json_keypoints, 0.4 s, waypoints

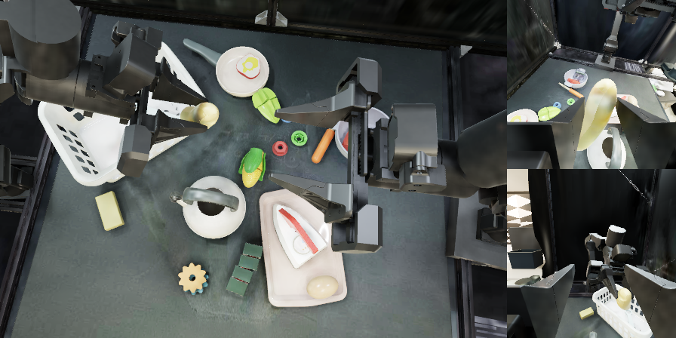R -1 -30 391, 0 99 13, 100 0 -1, 61. L 72 78 283, 4 -90 -43, -98 -11 15, 33. Camera -115 -6 712, 27 1 -96, 10 -100 2
{"right": {"points": [-0.6, -149.0, 375.0, -40.9, -30.1, 391.0, 39.7, -30.0, 390.5]}, "left": {"points": [67.5, 186.3, 334.1, 46.1, 75.0, 286.5, 98.1, 81.0, 278.7]}}

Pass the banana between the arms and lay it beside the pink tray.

{"right": {"points": [-0.6, -149.0, 374.9, -41.0, -30.1, 391.0, 39.7, -30.0, 390.5]}, "left": {"points": [37.9, 151.8, 407.6, 7.0, 35.0, 409.4, 32.4, 31.5, 397.9]}}
